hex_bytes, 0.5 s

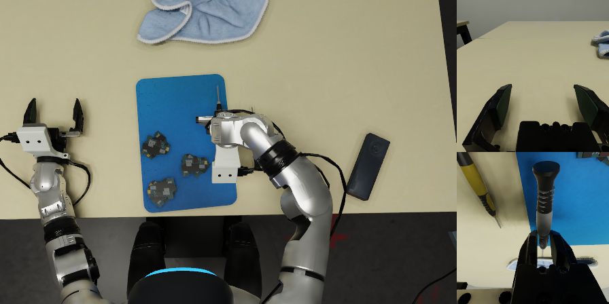R 57 800 210, -3 94 34, -100 -1 -5, 14. L -291 822 248, -2 9 100, 100 -1 2, 82. Camera 855, 9 98 18, 100 -9 0

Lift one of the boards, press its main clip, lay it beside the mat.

7AE7F57446BD93CAD4FFF800800800800800800000
